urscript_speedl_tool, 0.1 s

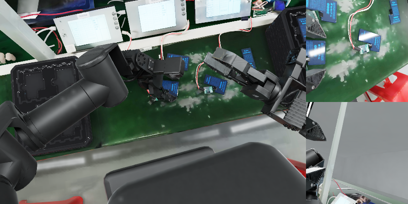R 135 576 225, -86 -21 47, -13 97 20, 54. L 69 833 216, 56 82 -8, -13 -1 -99, 63. Camera 850, 0 98 20, 100 0 0

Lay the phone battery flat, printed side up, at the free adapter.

speedl(in_tool([0.000, 0.000, 0.000, 0.00, 0.00, 0.00]), a=5) # right
rq_move(127) # right
speedl(in_tool([-0.010, 0.006, -0.196, -0.01, 0.03, 0.03]), a=5) # left
rq_move(104) # left
